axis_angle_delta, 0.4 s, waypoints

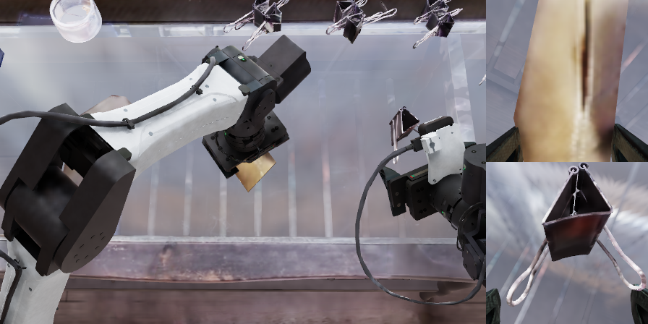R 295 -227 17, 71 32 -63, 40 -92 -2, 92. L 308 21 15, 1 0 -100, 56 -83 1, 61. Camera -1 -7 864, 33 4 -94, 1 -100 -4

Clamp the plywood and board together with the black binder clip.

right position: 1.2 0.2 1.0; rotation: 0.14 -0.99 0.08 2.7; gripper: 9.2
left position: -0.3 0.2 -0.8; rotation: 0.55 0.54 -0.63 0.7; gripper: 5.0
